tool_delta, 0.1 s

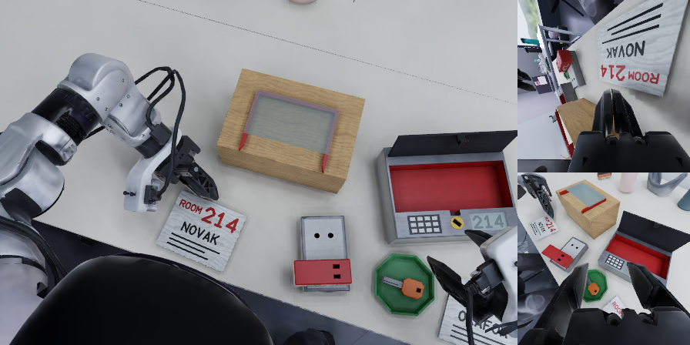R 223 541 82, -42 62 66, 85 1 52, 52. L -68 640 175, 59 67 -45, -62 74 28, 0. Camera 669, 0 95 31, 100 0 0

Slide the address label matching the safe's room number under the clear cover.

R500500500500500500501 L494501501500500502500
